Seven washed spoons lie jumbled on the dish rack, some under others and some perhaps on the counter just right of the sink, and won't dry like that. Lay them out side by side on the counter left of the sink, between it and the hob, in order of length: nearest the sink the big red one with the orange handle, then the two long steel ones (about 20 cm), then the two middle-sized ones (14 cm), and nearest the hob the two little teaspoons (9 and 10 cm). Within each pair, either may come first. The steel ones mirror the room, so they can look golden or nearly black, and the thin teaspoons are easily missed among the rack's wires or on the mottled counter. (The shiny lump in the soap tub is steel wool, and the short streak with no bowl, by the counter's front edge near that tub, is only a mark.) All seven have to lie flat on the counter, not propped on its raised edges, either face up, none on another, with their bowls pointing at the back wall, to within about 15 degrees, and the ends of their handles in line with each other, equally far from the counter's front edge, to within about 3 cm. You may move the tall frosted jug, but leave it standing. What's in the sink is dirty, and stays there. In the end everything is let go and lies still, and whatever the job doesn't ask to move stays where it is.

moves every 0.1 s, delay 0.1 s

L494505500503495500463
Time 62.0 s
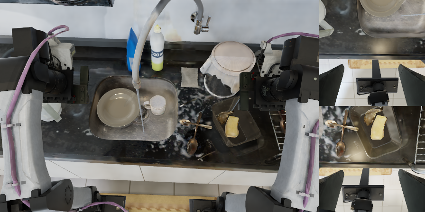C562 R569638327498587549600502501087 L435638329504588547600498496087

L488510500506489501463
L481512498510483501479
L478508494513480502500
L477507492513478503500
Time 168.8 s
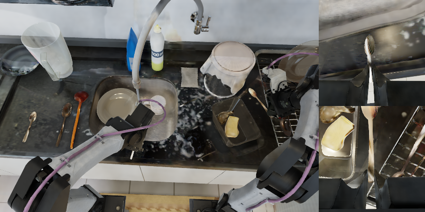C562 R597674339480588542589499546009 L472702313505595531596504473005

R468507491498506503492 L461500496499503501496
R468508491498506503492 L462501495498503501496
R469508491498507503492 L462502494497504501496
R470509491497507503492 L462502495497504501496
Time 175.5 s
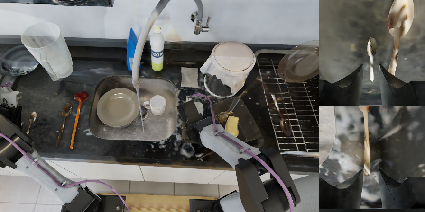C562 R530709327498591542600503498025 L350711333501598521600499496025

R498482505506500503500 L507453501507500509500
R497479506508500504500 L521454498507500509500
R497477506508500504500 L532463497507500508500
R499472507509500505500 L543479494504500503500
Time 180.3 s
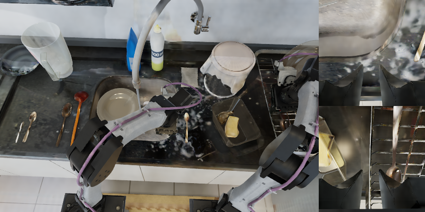C562 R610679344499594535600499507025 L509703330503596527600499493025

R527495511504498500500 L538496521
R522494510504498500500 L535495519500499498500
R517494508504498501500 L532496516
R514493507504498501500 L527496513500499498500
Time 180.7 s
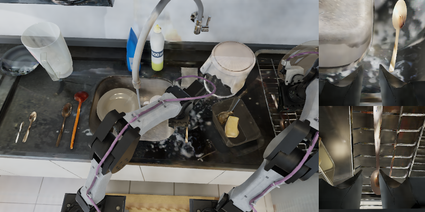C562 R616680346500594534600498507025 L519702336504597526600498493025

R510493506504499501500 L518497507
R507493505504499502500 L515497505
R505493504504499502500 L514497505
R505493504505500502500 L515498505501499499500
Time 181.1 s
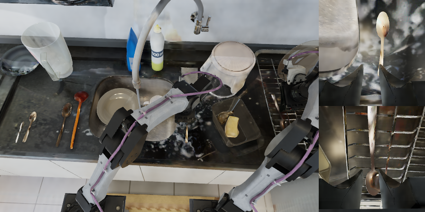C562 R618680346500594534600497509025 L525702340505597525600496493025

R505493504505500502500 L513499503
R504493504505500502500 L512499503
R504494504504500501500 L512498503
R501496504 L512498503
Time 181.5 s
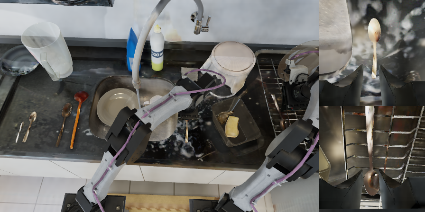C562 R619678346499593537600498508025 L528702342506597524600496493025

R500498503 L512499502501500499500
L509499500
L506499498
L504499498
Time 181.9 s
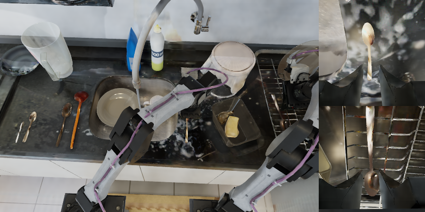C562 R619678347498593538600499509025 L530702343507597524600494493025

L504499498
L504499498
L503499498
hold
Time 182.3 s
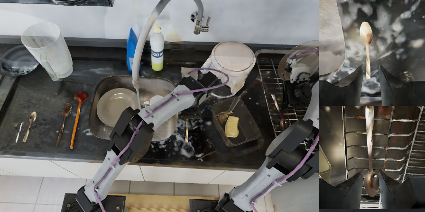C562 R619678347498592538600499509025 L531701342508597524600494493025

hold
L498500502
L498500502
L498500502
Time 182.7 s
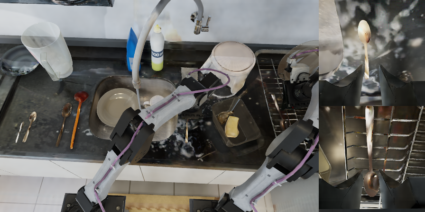C562 R619678347498592538600499509025 L531701342507597524600494493025

hold
hold
hold
hold
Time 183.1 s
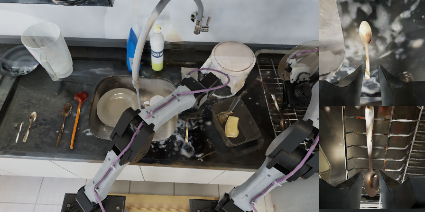C562 R619678347498592538600499509025 L531701342507597525600495493025

R501511499497500502500 L498511499498499502500
R501522498495501503500 L496522498496498504500
R501528498493501504500 L495528497495498505500
R500527497493501504500 L494528496495499505500
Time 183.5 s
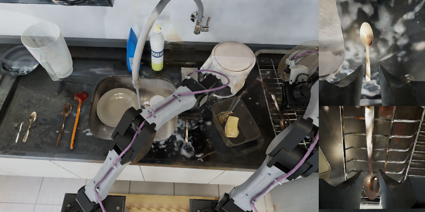C562 R620683348496593535600501509025 L530707342503598522600498494025

R500523497494500504500 L495521497496499504500
R500518496495500503500 L496518497497499503500
R499513496496500502500 L496515498497499503500
R499509497497501502500 L496512498498500502500
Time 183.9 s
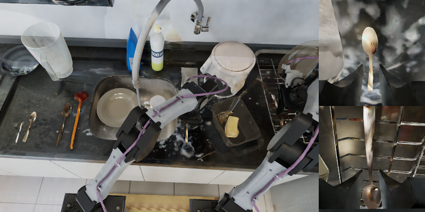C562 R620688347493595531600505508025 L529712341500598519600501495025

R499508497 L496512498
R499508497 L496513498498500502500
R499507497 L496513497498500502500
R499507497 L496513498498500502500
R499507497498500501475 L496513497498500502475
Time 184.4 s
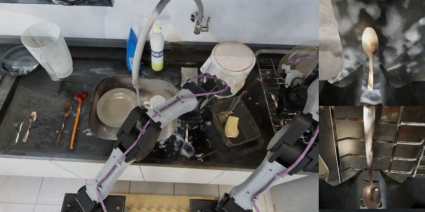C562 R620688347493595531600505508025 L529712341500598519600501495025

R499507497498500501475 L496513497498500502475
R498506497498500501491 L495512497498500503491
R497505498499500501494 L495513497497500503495
R497506498499500501494 L495512497497500503495
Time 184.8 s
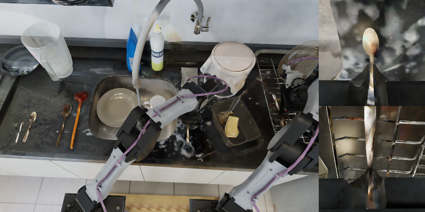C562 R620689347493595530600505508007 L530712341500598519600501495005

R497505498499500501494 L495512497498500503495
R497501498 L497504498499500501495
R497496498501500500494 L497497499500500500495
R498487499503500498494 L499488501502500499495
R497478499505500497494 L500479502503500497495
R497470498507500496494 L501471503505500496495
R497461498508500494494 L502462504506500494495
R498458499509500494494 L502460504507500494495
R499457500510500494494 L503457504507500493495
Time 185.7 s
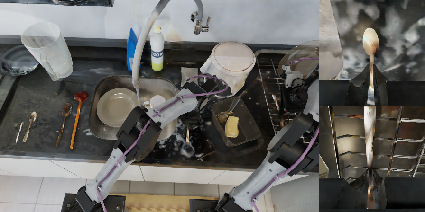C562 R620687347494595531600504508007 L530711341500598519600501495005

R499462500509500494494 L503459504507500493495
R498467500507500495494 L503462504506500494495
R498470500507500496494 L503466504505500494495
R499471500506500496494 L503468504505500494495
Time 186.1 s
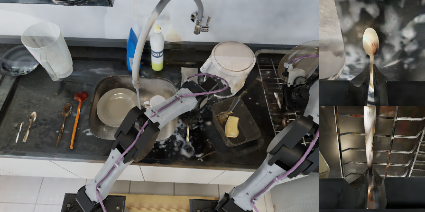C562 R620685347495594533600502508007 L530709341501598521600500495005

R499471500506500496494 L504467504505500494495
R499471500507500496494 L503468503505500494495
R499473501506500496494 L503470503505500495495
R499479500505500497494 L502476502504500496495
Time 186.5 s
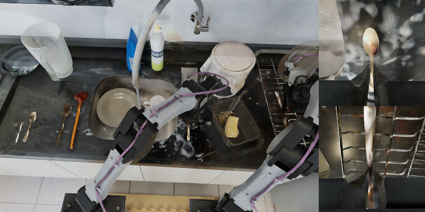C562 R620680346497593536600500508007 L530704342504597524600497495005

R499490501 L501488501
R499498501
L500503499
L500503499
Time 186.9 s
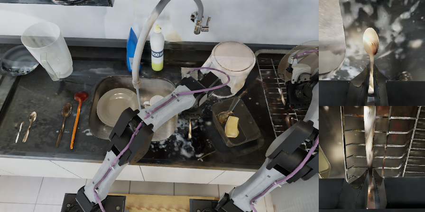C562 R620677346499592538600498508007 L531700342507596526600495495005

L500503499
L500503500
L500503500
L500503500
L500503500
L500503500
L500503500
R492501498500497500494 L490503493
R485501496499494500494 L480504486500500502495
R476500492499490499494 L470500479
R469497492500487498494 L469489480503499500495
R467495493501486498494 L468484480504500500495
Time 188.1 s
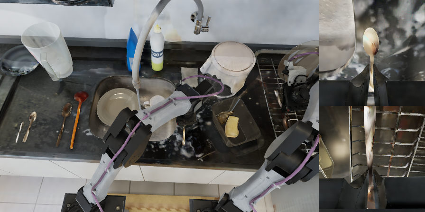C562 R614679344496593536599499513007 L522705335503597523600498495005

R468495493501485498494 L466486482504500501495
R468498492500485498494 L464491482504500501495
R468499492500485498494 L463494482504500502495
R468499492500485498494 L462494482503500502495
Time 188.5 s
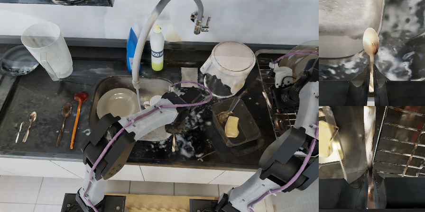C562 R603677342492593535597498526007 L511703327501597525600500496005

R469499492500485498494 L463494484504500502495
R469500491500486498494 L463494485504500502495
R469501491500486498494 L462495485504501502495
R468501491500486498494 L462495485503501502495
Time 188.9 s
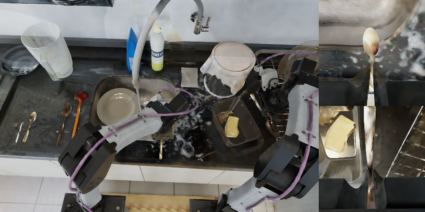C562 R593677339488594533592498539007 L498703320499596526600502497005

R469501491500485497494 L461495486503501502495
R469502491500486497494 L461496487503501501495
R470502490500486497494 L460496488503501501495
R471503490499486497494 L460496489503502502495
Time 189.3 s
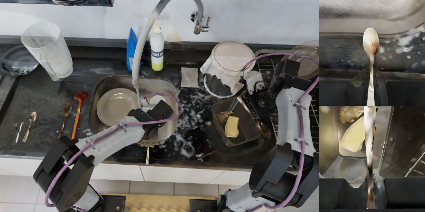C562 R582677337485594531586497551007 L484702315497596527600503499005

R472503490499486497494 L460497491503502502495
R472504489499486496494 L459497493502503502495
R472505488499487496494 L458498495502503501495
R473504488499487496494 L459498496501503501495
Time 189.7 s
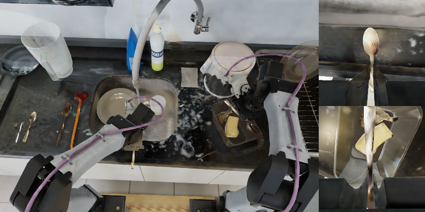C562 R571677335481594528578497563007 L470701312495595529600505501005

R475504489499487495494 L460498496501504500495
R475505489499487495494 L461499498500505500495
R475506488499487495494 L462499499499506499495
R475507488499487495494 L463500502499507499495
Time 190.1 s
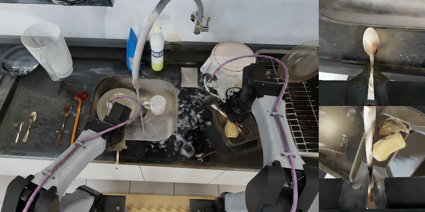C562 R561677332479595525568496573007 L455701313493595530600506504005

R476507489500487495494 L463500503499508498495
R476507490500487495494 L464499504500508498495
R476507490500487495494 L465499505500509498495
R476508490501487495494 L465499507500509498495
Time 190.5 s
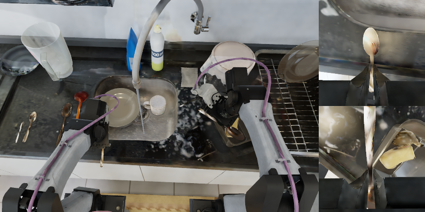C562 R552678330477595522559495581007 L442701314492595529600506505005

R476509490501487496494 L465498509500509498495
R477510489501487496494 L465498512500508498495
R477510490501486497494 L464495518502508498495
R476511490501486497494 L463492522503508499495
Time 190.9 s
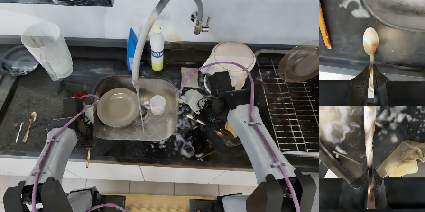C562 R541680327475595519545494589007 L427702314493596526600506504005

R476512490502486497494 L463491523503508499495
R476513490502485498494 L462492523503508499495
R477514490502485498494 L461493522503507499495
R477514491502485499494 L461493522503507499495
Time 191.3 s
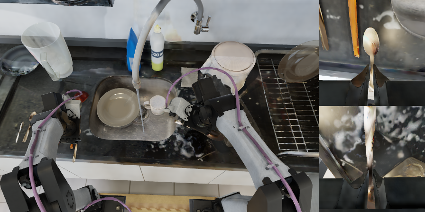C562 R531684324472594517531492595007 L414701319493596525600506503005

R476515490501484500494 L461493523503507499495
R476516489501484501494 L461493523503507500495
R474518489501483501494 L461494522503506500495
R474519488500483502494 L461494522502506499495
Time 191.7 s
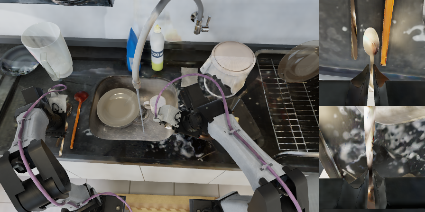C562 R523687323468593516517489598007 L401700325492596526600508501005

R474520488499483502494 L461495522502505499495
R474522487498483502494 L460496523503505499495
R474525487498483501494 L461496522503505500495
R477529486496484500494 L460496522503505499495
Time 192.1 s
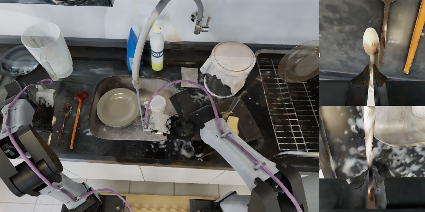C562 R514690321462592513501487599007 L387699330492596526600508500005

R479531486495484499494 L460497522503505499495
R486535486493487497494 L460500523503504499495
R492536486492490496494 L462503522502504498495
R497529489493493496494 L474503517502504498495
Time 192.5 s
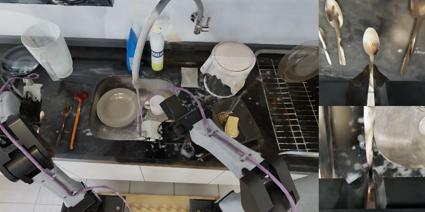C562 R508697319461592505491490599007 L376698335492596526600509500005

R500525490493495496494 L482511513501504497495
R501522491494496496494 L489516510500503495495
R502522492494497496494 L489520510499503494495
R502518493495497496494 L493516507500502495495
